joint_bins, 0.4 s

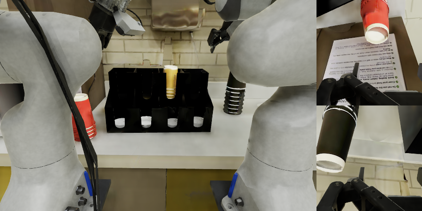R joints 13 -32 -21 -163 -16 172 -3, 485 -249 297, 64 6 -76, -13 99 -3, 80. L joints 6 -56 -29 -164 9 111 -94, 276 234 283, 9 53 -85, -98 20 2, 88. Camera -314 3 354, 94 1 -35, 1 -100 1

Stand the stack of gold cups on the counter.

176 135 120 137 138 115 111 233 99 90 156 123 133 115 187 255
